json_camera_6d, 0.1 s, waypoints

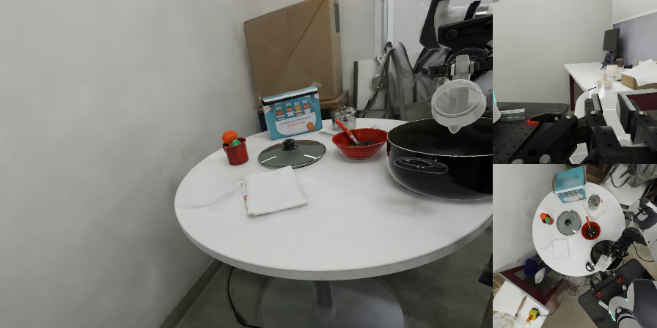R 421 -186 465, -67 32 -67, -72 -7 69, 22. Camera 345, -22 -90 -39
{"arm": {"position": [0.421, -0.186, 0.465], "rotation": [-0.171, -0.944, -0.281, -0.724, -0.073, 0.686], "gripper": 0.022}}

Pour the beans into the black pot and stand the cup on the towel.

{"arm": {"position": [0.414, -0.192, 0.469], "rotation": [-0.123, -0.948, -0.293, -0.718, -0.119, 0.686], "gripper": 0.000}}
